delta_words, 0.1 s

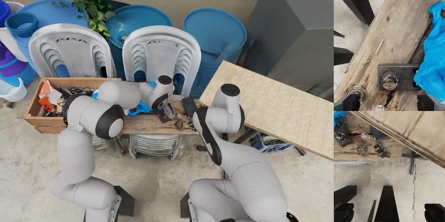R 246 854 421, 1 100 1, 100 -1 -1, 78. L 8 1048 613, 0 100 -1, -47 1 88, 64. Camera 1180, 2 87 50, 100 -2 0

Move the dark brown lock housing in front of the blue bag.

L right 3 down 7 away 4 ccw 1 open 3
